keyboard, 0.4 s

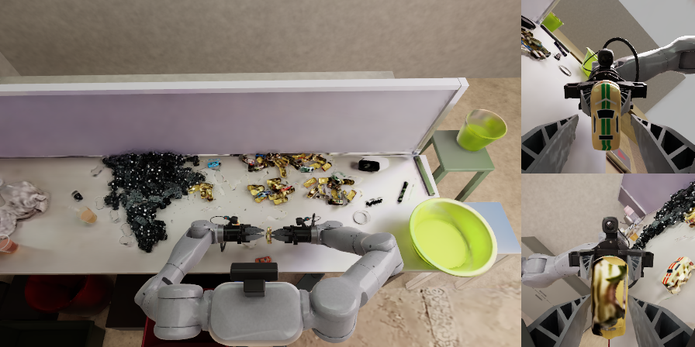R 33 1211 442, -100 0 0, 0 71 70, 30. L -12 1210 444, 100 1 0, 1 -70 -71, 46. Camera 1333, -1 85 52, 100 1 0

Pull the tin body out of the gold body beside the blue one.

R> x30 L> d8
